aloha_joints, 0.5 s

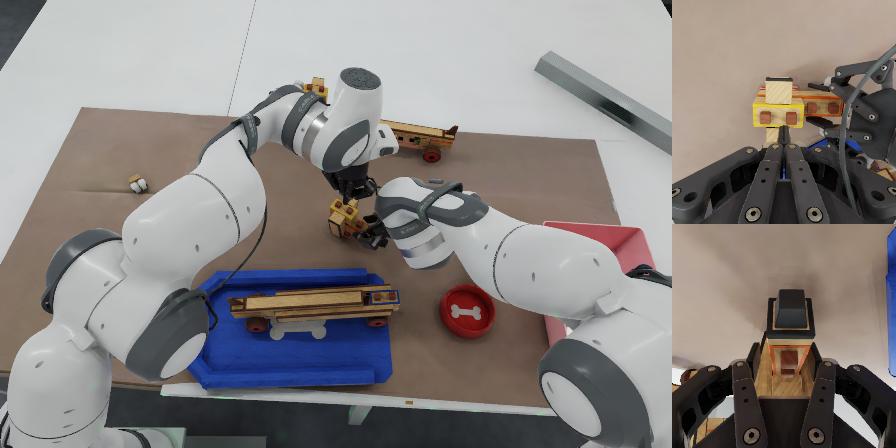R joints 26 14 5 -126 80 160 77, 541 -52 55, 30 57 -76, -89 46 0, 52. L joints -48 29 10 -78 -4 105 -9, 558 -8 153, -3 2 -100, -45 -89 -1, 0. Camera 0 -1 975, 51 1 -86, 6 -100 2
[-0.837, 0.512, 0.171, -1.353, -0.077, 1.826, -0.150, 0.00, 0.459, 0.239, 0.086, -2.205, 1.392, 2.801, 1.347, 0.59]

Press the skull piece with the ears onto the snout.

[-0.839, 0.510, 0.171, -1.362, -0.076, 1.832, -0.146, 0.01, 0.457, 0.017, 0.057, -2.381, 1.292, 2.756, 1.442, 0.60]
